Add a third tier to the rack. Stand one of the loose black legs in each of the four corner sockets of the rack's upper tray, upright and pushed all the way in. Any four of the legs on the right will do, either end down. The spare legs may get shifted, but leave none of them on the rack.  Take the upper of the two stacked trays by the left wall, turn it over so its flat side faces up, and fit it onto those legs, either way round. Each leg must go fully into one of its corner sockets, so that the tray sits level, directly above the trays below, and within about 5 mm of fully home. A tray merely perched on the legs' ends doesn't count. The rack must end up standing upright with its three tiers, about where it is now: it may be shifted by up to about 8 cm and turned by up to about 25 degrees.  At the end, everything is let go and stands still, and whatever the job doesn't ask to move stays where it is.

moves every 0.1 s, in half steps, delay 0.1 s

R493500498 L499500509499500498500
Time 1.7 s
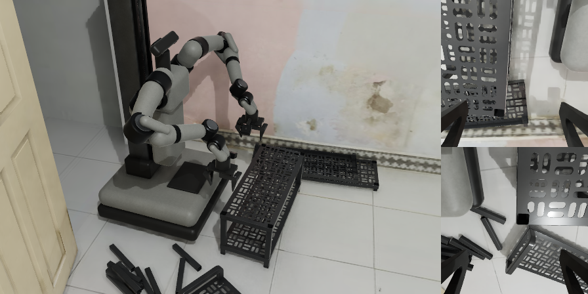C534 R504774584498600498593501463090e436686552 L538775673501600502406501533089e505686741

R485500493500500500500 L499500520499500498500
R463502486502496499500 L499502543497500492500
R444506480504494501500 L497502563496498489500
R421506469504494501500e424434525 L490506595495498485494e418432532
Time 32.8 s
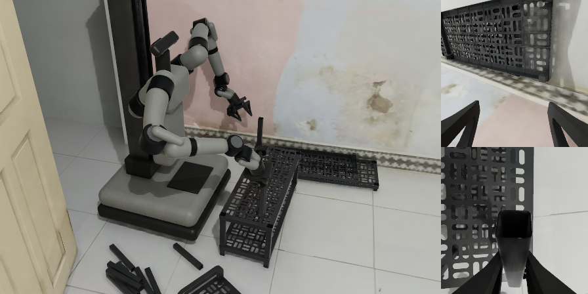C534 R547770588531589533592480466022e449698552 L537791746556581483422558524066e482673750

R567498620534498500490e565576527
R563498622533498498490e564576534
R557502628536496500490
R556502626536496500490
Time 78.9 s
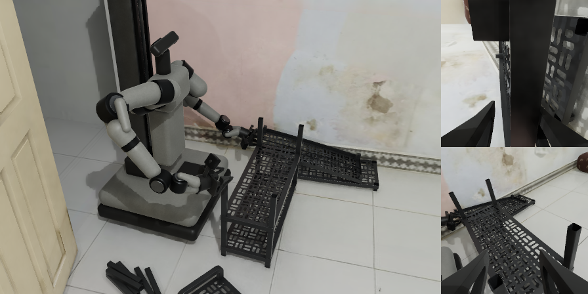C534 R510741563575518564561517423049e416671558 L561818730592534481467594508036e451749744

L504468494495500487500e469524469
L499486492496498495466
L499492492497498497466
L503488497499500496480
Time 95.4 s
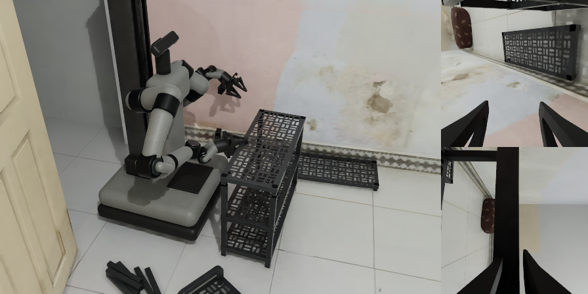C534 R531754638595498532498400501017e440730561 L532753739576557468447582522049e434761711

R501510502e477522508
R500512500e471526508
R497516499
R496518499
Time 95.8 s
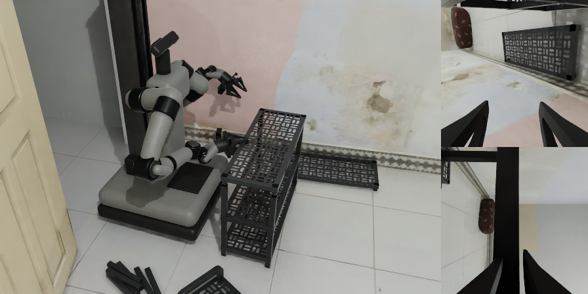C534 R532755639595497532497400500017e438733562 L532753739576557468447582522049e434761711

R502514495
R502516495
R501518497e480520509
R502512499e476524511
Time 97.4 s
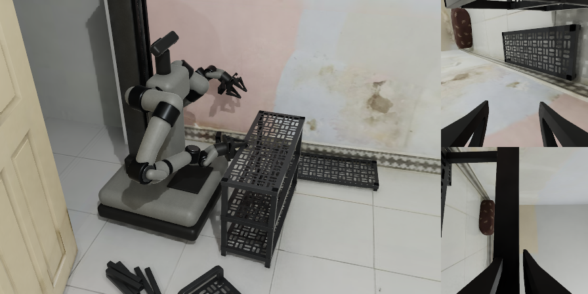C534 R532759639594495532496400499017e432739565 L532753739576557468447582522049e434761711

R499514498
R499510498
R499508498
R499508498
R499508498
R500506500
R500506500
R500500500500500500490
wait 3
R500494500
R500486500
R500472500
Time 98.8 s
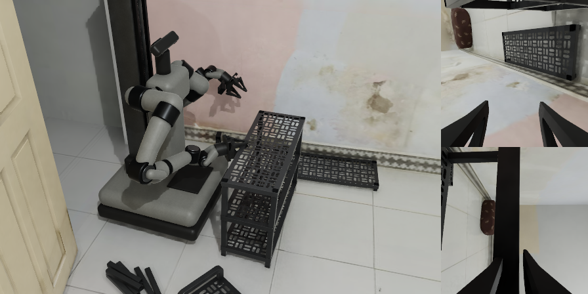C534 R532759639595497533497400499017e432739565 L532753739576557468447582522049e434761711

R500462500
R498464501
R500466500501500496490
R502470499
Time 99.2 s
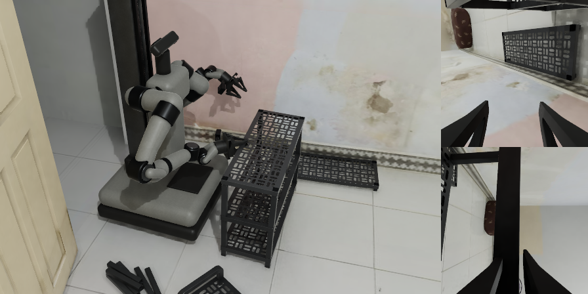C534 R531757639594500533500400500017e432737563 L532753739576557468447582522049e434761711

R501472502500502494490
R501476502502502493490
R501476504502500493490
R503478501502500493490
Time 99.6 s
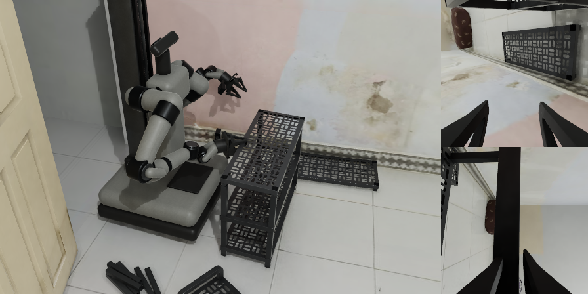C534 R531756639595501533501400500017e432736563 L532753739576557468447582522049e434761711

R503478501502500493490e495506504
R503478501502500493490e495506504
R503482501502500493490
R501488502
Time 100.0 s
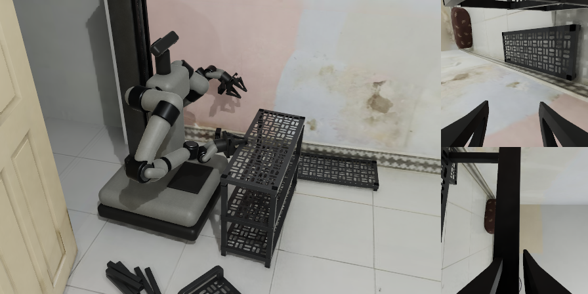C534 R531755638595501532501400500017e431736563 L532753739576557468447582522049e434761711

R501490502
R501492502
R503494501
R502496499
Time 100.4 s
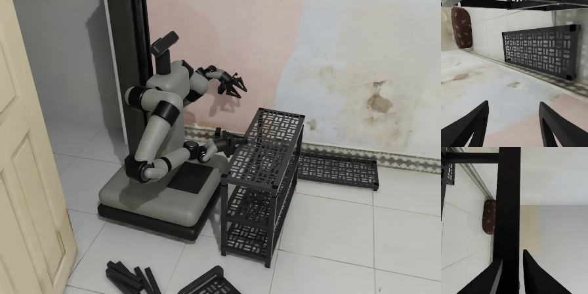C534 R531754639595499532499400500017e431736563 L532753739576557468447582522049e434761711

hold
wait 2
R500506500
R500510500496500501490
R500514500
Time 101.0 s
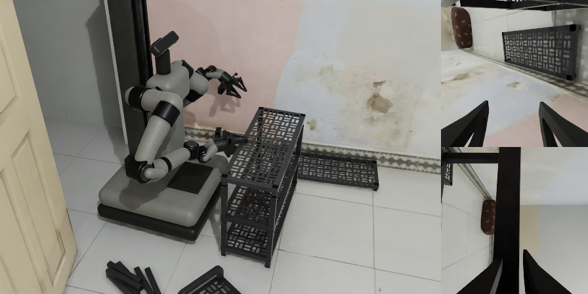C534 R531754639595498533498400500017e431737563 L532753739576557468447582522049e434761711

R500514500
R500514500
R500512500
R500512500
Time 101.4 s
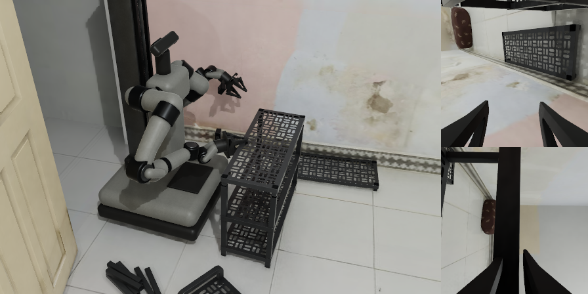C534 R531755639595499533499400501017e431737563 L532753739576557468447582522049e434761711

R500512500
R500514500
R500516500
R500516500
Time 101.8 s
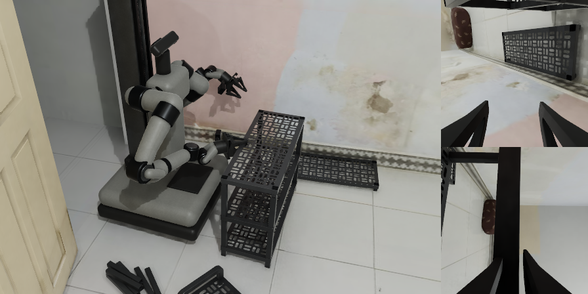C534 R531757639595499533499400501017e431738564 L532753739576557468447582522049e434761711

R502512499
R502512499
R502516499
R500514500
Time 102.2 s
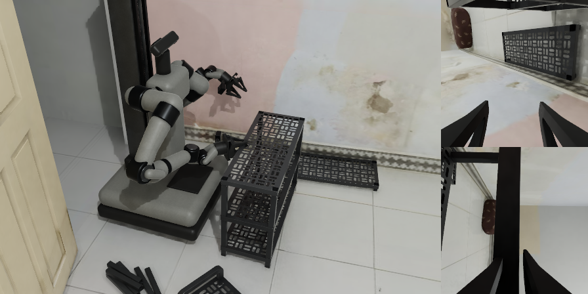C534 R531758639595499533498400502017e431738564 L532753739576557468447582522049e434761711

R500514500
R500514500e490512508
R500514500e490510508
R498510501
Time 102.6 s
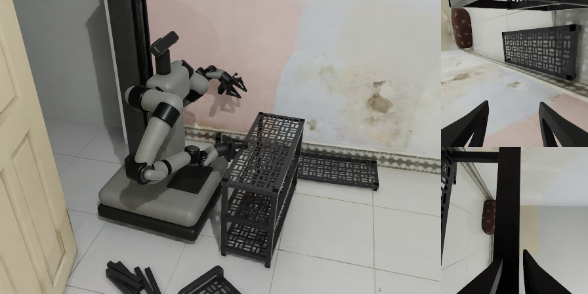C534 R532760638595499533498400501017e430739565 L532753739576557468447582522049e434761711

R499506503
R499506503
R499506503
R499506503
R498504501
hold
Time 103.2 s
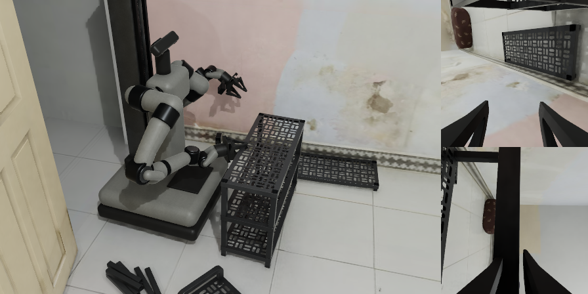C534 R532760638595499532498400501017e430740565 L532753739576557468447582522049e434761711

R500502500499500503529
R500502500499500503529
R500502500500500500525
R497506499501500502506
R499504498
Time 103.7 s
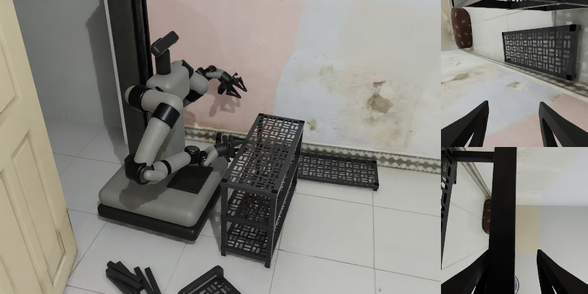C534 R532760639595499532498400502045e430740565 L532753739576557468447582522049e434761711

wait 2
R491504503500498500500
R481502507500496500500
R459502515500488500500
R442498523500482500500
R440500522500474500500
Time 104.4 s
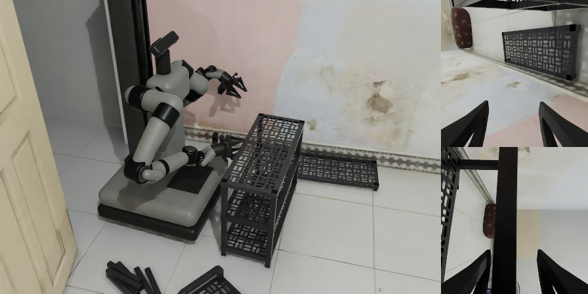C534 R527760641593499537499400501045e428737564 L532753739576557468447582522049e434761711

R445500518498466501500
R461500510497468499500
R472496506499472498500
R484498504500482500500
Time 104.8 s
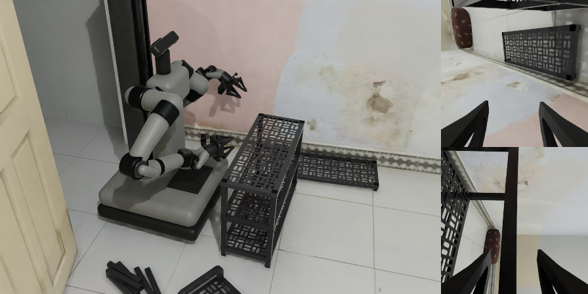C534 R516760645582499557499400501045e427729559 L532753739576557468447582522049e434761711

R491502499497488499500
R499502496
R502502495
R502500495
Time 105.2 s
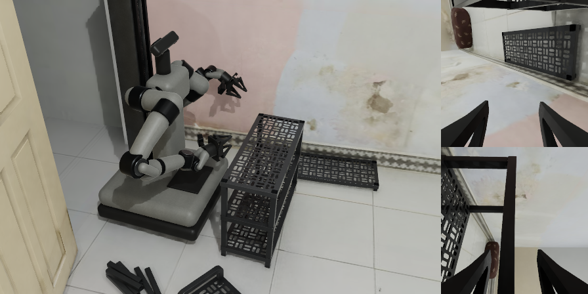C534 R514760646578499563498400501045e427727558 L532753739576557468447582522049e434761711

R501500496
R501500496
R502500495
R503500497
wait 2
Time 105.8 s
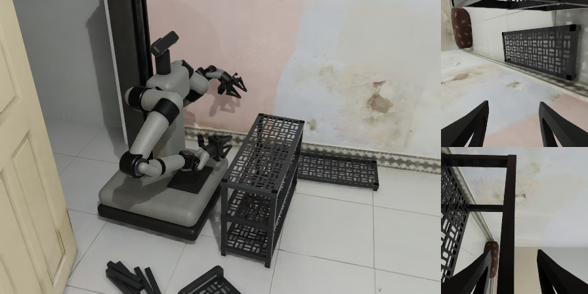C534 R515760646578499563498400501045e427727558 L532753739576557468447582522049e434761711

hold
hold
hold
hold
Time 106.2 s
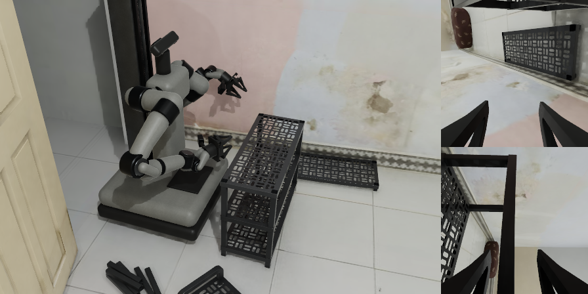C534 R515760646578499563498400501045e427727558 L532753739576557468447582522049e434761711

hold
hold
hold
hold
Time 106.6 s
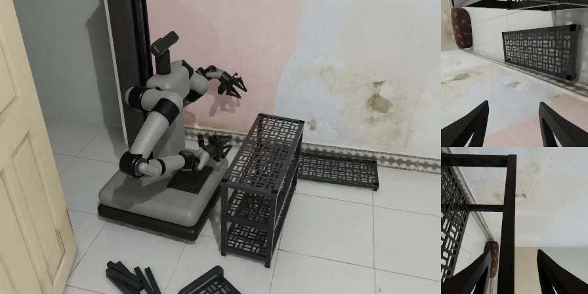C534 R515760646578499563498400501045e427727558 L532753739576557468447582522049e434761711

hold
hold
hold
hold
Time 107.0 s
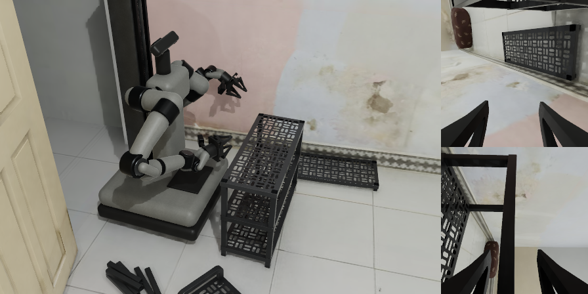C534 R515760646578499563498400501045e427727558 L532753739576557468447582522049e434761711

done
